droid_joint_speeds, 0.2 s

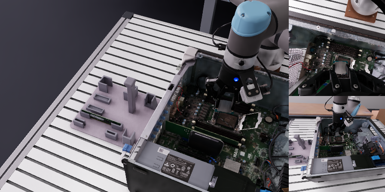R joints 57 -107 142 -126 -91 -46, 321 -53 93, -1 0 -100, -23 97 0, 39. Camera 950 -21 828, -58 -27 -77, -41 91 0

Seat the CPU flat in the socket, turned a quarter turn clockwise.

[0.07, 0.11, 0.08, -0.20, 0.00, 0.44, 0.69]
